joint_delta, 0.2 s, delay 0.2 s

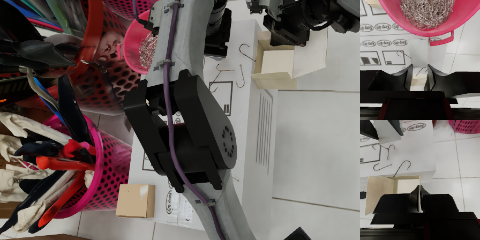R joints 4 114 33 41 -36 -18, 366 -105 -28, 59 62 -51, 67 -73 -12, 2. L joints -35 134 116 -68 -29 -78, 408 -7 55, 33 36 -88, 70 -72 -3, 42. Camera 0 5 697, 46 20 -86, -55 -70 -46

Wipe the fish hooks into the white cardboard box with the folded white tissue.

R500498500503496499499 L498544534524521548458
